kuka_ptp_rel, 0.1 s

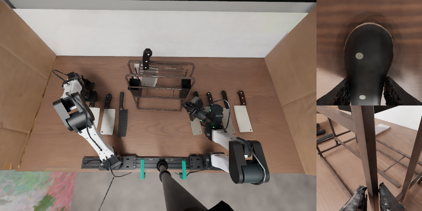R joints 3 79 15 44 -45 -14, 312 -124 136, 65 72 -26, 74 -67 0, 11. L joints 28 127 93 -51 4 33, 388 459 18, 11 0 -99, -7 -100 0, 35. Camera -8 39 895, 38 -1 -93, 0 -100 1

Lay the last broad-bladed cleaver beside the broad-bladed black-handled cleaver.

R: GRIP(0.0)
L: PTP_REL {A1 -0.07, A2 0.05, A3 0.11, A4 -0.08, A5 -0.21, A6 -0.08}
L: GRIP(0.0)
